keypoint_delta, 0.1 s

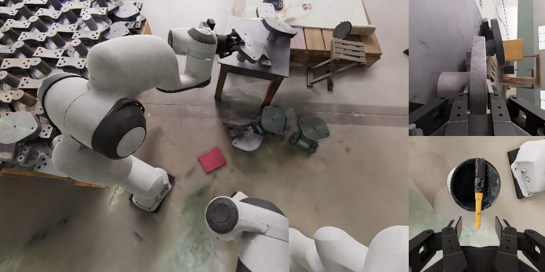R 107 682 -105, 23 95 -21, 70 -31 -65, 47. L 153 550 628, 83 39 39, 40 -91 8, 20. Camera 960, 0 94 34, 100 0 0

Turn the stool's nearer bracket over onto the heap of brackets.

R500500500503499497497501503 L522440503484532503497494506
